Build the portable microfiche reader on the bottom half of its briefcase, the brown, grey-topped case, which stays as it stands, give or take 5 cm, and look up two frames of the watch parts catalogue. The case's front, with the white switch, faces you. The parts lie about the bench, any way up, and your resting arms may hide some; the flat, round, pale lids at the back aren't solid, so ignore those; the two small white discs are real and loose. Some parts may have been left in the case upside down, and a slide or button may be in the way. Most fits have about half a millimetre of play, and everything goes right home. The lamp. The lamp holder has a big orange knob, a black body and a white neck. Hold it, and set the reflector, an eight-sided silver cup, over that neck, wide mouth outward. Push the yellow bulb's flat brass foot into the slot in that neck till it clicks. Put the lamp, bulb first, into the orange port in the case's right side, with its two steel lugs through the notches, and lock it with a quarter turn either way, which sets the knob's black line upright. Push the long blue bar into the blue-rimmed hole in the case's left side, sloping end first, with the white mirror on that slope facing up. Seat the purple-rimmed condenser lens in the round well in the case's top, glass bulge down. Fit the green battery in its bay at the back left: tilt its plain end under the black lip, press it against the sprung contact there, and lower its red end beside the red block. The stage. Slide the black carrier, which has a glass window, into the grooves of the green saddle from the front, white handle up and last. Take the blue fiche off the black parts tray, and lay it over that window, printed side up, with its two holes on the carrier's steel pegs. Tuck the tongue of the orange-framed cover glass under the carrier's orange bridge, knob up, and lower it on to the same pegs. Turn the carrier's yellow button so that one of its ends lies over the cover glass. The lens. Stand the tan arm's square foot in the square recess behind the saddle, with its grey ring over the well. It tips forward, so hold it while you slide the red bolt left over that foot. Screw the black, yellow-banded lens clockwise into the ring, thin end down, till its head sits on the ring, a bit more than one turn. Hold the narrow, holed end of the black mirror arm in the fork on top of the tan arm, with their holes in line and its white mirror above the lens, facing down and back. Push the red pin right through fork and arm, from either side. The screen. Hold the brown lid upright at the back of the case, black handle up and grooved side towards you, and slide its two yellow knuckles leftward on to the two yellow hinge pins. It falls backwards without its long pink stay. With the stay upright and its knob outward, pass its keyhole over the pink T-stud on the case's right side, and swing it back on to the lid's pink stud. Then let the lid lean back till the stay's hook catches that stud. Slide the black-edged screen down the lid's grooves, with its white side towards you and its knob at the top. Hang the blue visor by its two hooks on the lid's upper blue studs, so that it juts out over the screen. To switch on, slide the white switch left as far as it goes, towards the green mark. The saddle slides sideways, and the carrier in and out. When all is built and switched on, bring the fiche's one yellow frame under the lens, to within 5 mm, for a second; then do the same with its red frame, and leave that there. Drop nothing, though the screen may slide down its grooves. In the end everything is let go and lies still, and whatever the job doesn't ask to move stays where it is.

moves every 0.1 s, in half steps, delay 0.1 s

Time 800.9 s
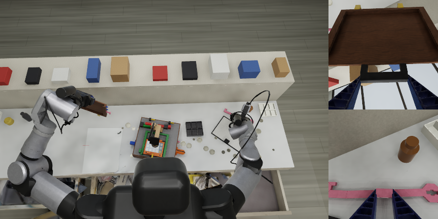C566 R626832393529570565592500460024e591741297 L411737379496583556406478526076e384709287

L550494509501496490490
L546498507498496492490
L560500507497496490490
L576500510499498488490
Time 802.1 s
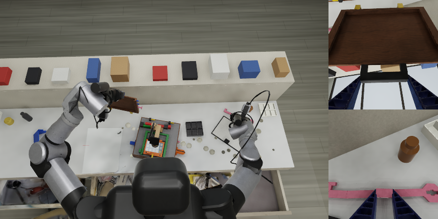C566 R626832393529570565592500460024e591741297 L446738383508585552402497520076e399709302

L546506503e519484513
L546508503500500498490
L560516501
L574520498498500498490
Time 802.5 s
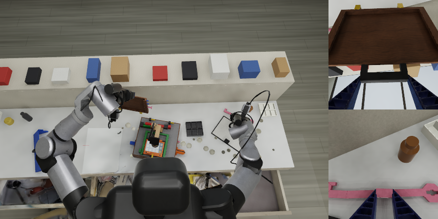C566 R626832393529570565592500460024e591741297 L458741384510585552402499519076e405708306

L544512500
L542514498
L556518499498498500490
L572524496e549498521
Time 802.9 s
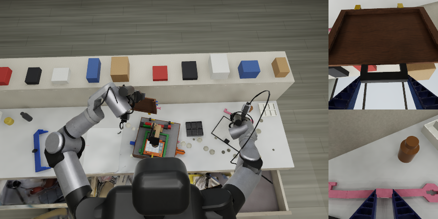C566 R626832393529570565592500460024e591741297 L469744384510585551402500518076e412709310

L542514500
L542514498
L558520499
L572526496498500500490
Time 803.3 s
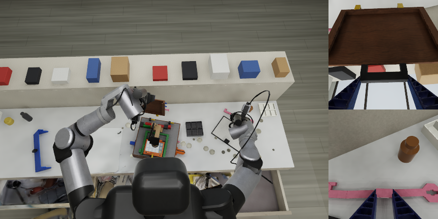C566 R626832393529570565592500460024e591741297 L480748383510586551402500518076e420710313

L542516498
L542514498
L556520501
L572526496498502502490e568520508
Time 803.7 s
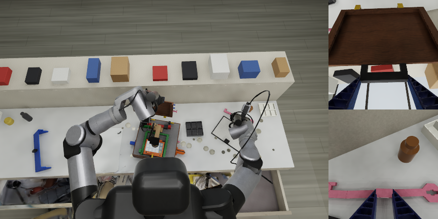C566 R626832393529570565592500460024e591741297 L491752383509586550402500518076e429711315

L542514498e548520505
L538518494
L538524498
L544526492
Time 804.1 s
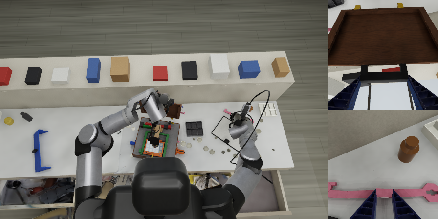C566 R626832393529570565592500460024e591741297 L501756382509586549402499518076e439714316

L532518498
L522512499e526518497
L510514497e516524497
L502520492
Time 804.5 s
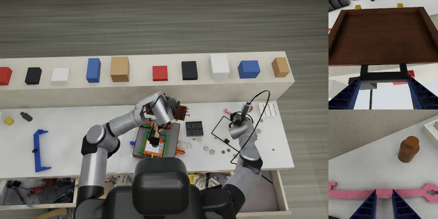C566 R626832393529570565592500460024e591741297 L507760382509586550402499518076e444717316

L500518492
L504514494
L504512496
L504512496
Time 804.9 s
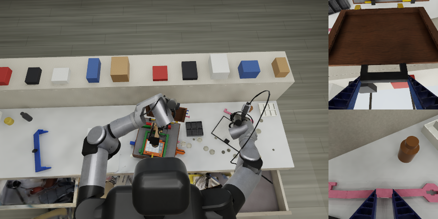C566 R626832393529570565592500460024e591741297 L507763381509587549402499518076e444720315

L502512494e506522496
L502512494e508524494
L504510494
L502504498
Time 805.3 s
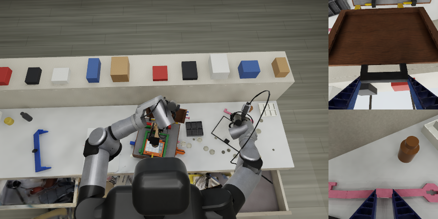C566 R626832393529570565592500460024e591741297 L508765380508587549402499518076e445723315

hold
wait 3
R498474500
R498450500502500502490
R478430495505498510490
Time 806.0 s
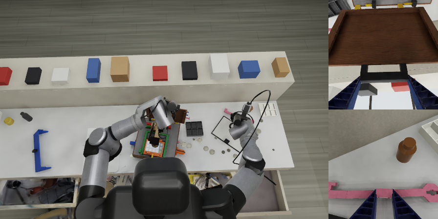C566 R627829392529570565591500459024e595738295 L508766380509587549402500518076e445724315

R459426484505496518490
R437428472509492527490
R426430466512492533490
R428448464510492531490
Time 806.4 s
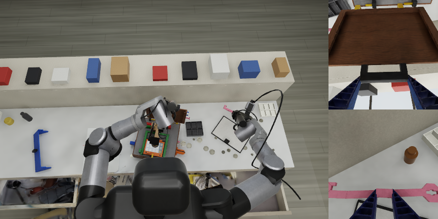C566 R619814388517570569591516461024e608727285 L508766380509587549402500518076e445724315

R434462468508494529490
R449476473507496522490
R449482473509496523490
R442484469510494529490
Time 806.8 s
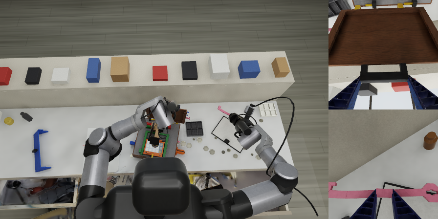C566 R606806382501567574587536466024e614720276 L508766380509587549402500518076e445724315

R455492473507496520490
R457496474507498520490
R442496471508496529490
R455502475505496520490
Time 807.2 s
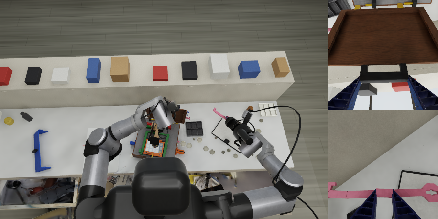C566 R596804376488561578580553471024e617720269 L508766380509587549402500518076e445724315

R457500476507496520490
R442496471510496529490
R457502474507496520490
R457498476507496520490
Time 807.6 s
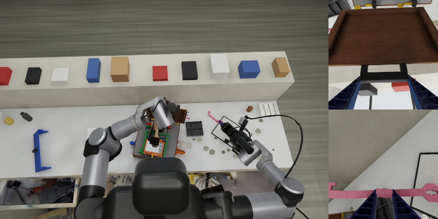C566 R585805370475554581571567477024e617724263 L508766380509587549402500518076e445724315

R445494473510496529490
R455502473507498522490
R459502476507498520490
R445494473510496529490
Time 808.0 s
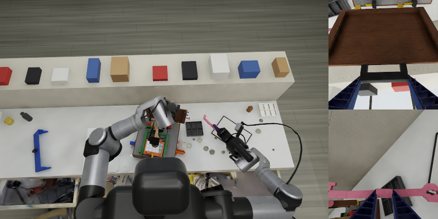C566 R576804365465544583559579483024e617728259 L508766380509587549402500518076e445724315

R459502476507496520490e496514494
R461504474507498520490
R448498471509496527490
R457504474505496520490
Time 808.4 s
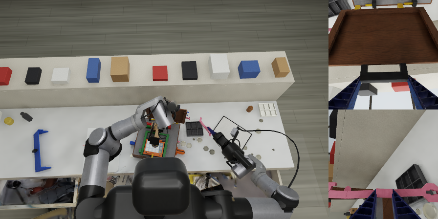C566 R566803360456531584544589490024e615733256 L508766380509587549402500518076e445724315

R459504476507498520490
R448498471510496529490
R458506472505496520490
R461504476507498518490
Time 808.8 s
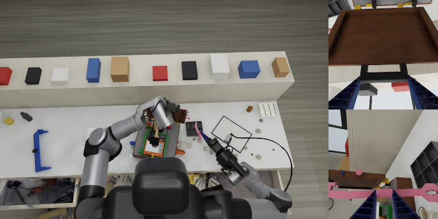C566 R555803354449518584528596496024e612740254 L508766380509587549402500518076e445724315

R446496471511496527490
R457504474505496520490
R465504484505498516490
R461502486507498516490
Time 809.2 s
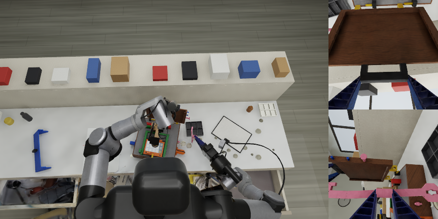C566 R546803349446506584513599502024e608747253 L508766380509587549402500518076e445724315

R459508482505498516490
R473504488503498512490
R476506495502498506490
R482508501
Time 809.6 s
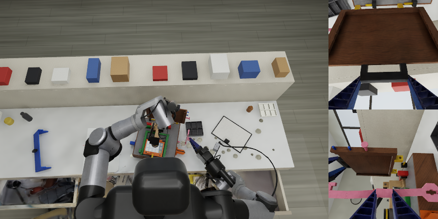C566 R539804346444498583503600505024e603753253 L508766380509587549402500518076e445724315

R482508503
R486508503
R488506501
R488506501
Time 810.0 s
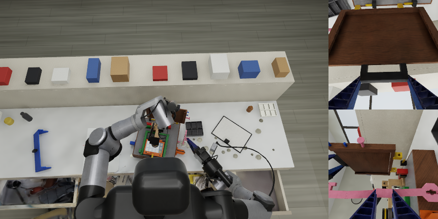C566 R536806346444497583502600505024e601756254 L508766380509587549402500518076e445724315

R488506503502500502490
R490504501
R496502502
hold
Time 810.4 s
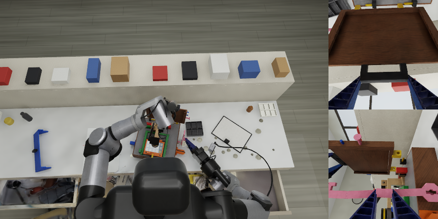C566 R534807346444496583501600506024e599757254 L508766380509587549402500518076e445724315

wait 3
L502504498
L502508498
L500510498
L498512498498498500490
L500512498
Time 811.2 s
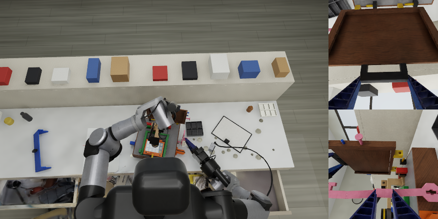C566 R534807346444496583501600506024e599757254 L508767380509587549402500518076e445725314

L500510500
L498512500e506516494
L496512500e506520494
L498514498
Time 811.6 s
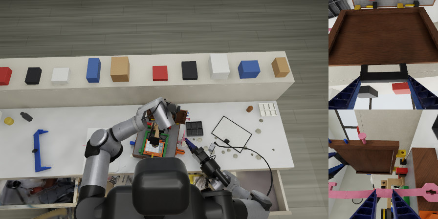C566 R534807346444496583501600506024e599757254 L508769380509587549402500518076e446726314

L498508500
L496504500
L492504500
L490502501
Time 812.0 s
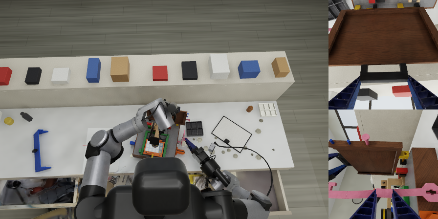C566 R534807346444496583501600506024e599757254 L508770379509587549402500518076e446728314

L490500503
L490500503
L490500501
L492500502500500502490
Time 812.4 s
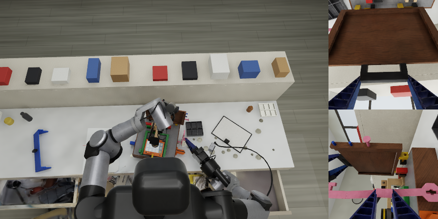C566 R534807346444496583501600506024e599757254 L506770380509587549402500518076e444729313

L492500502
L490500501e500508498
L488500501500498502490e500508498
L490502499502498504490
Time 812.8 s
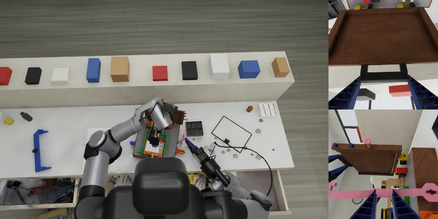C566 R534807346444496583501600506024e599757254 L505770380508587549402499518076e444729313

L488500501502500508490
L486500503502500508490
L486498503
L484498503
